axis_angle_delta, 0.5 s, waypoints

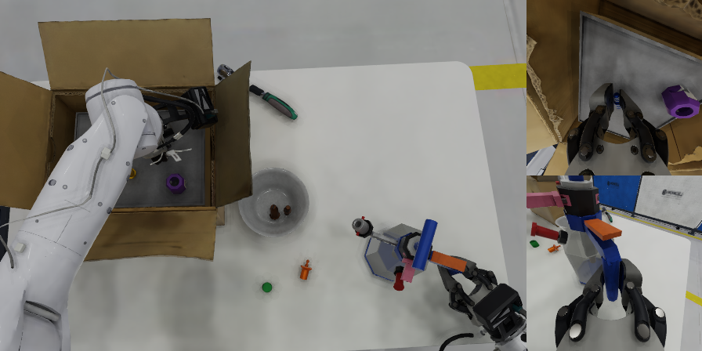R 339 -316 97, 82 56 -10, 57 -82 6, 17. L 595 189 114, 20 -4 -98, -94 -30 -17, 9. Camera 302 16 970, 24 -2 -97, -6 -100 0

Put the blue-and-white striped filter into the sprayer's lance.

right position: 0.0 0.0 0.0; rotation: -0.03 0.64 -0.77 0.1; gripper: 0.0
left position: -0.8 0.2 3.4; rotation: 0.39 0.75 0.53 0.1; gripper: 0.0
